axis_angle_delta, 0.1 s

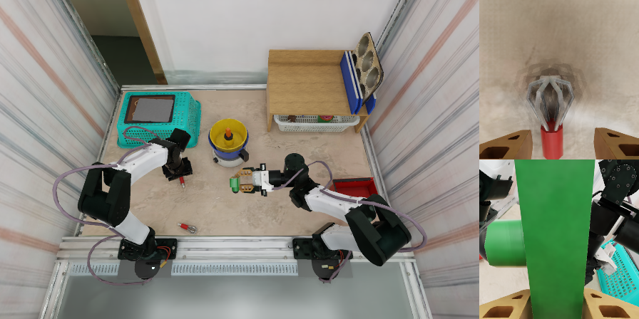R 179 -16 194, 0 100 -7, 87 4 48, 25. L 275 210 35, 12 1 -99, 31 -95 3, 35. Camera -168 -28 960, 48 1 -88, 0 -100 -1

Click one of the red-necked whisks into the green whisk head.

right position: 0.0 0.0 0.0; gripper: 0.0
left position: -1.2 0.5 -1.8; rotation: 0.59 0.81 0.00 2.8; gripper: 3.6
